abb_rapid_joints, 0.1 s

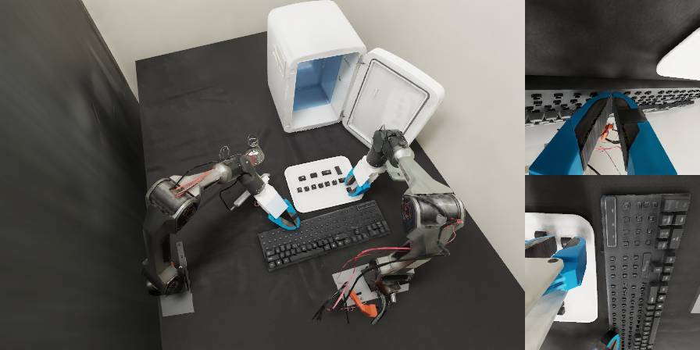R joints -17 95 -66 1 65 -145, 308 -293 27, -3 0 -100, -98 -22 3, 28. L joints 35 114 -70 -51 61 93, 173 -76 31, -40 -56 -73, 64 -74 22, 0. Camera -135 26 955, 48 0 -88, -2 -100 -2
T_ROB_R: MoveAbsJ [-17.1,95.3,-65.7,0.9,65.0,-145.3], vmax, fine, tool0;
T_ROB_R: g_MoveTo 27.9;
T_ROB_L: MoveAbsJ [35.2,113.7,-69.9,-51.2,61.5,92.5], vmax, fine, tool0;
T_ROB_L: g_MoveTo 0.0;

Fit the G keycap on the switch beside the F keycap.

T_ROB_R: MoveAbsJ [-17.2,95.3,-65.0,0.8,63.9,-145.4], vmax, fine, tool0;
T_ROB_R: g_MoveTo 29.4;
T_ROB_L: MoveAbsJ [34.3,115.5,-69.3,-50.2,59.2,92.3], vmax, fine, tool0;
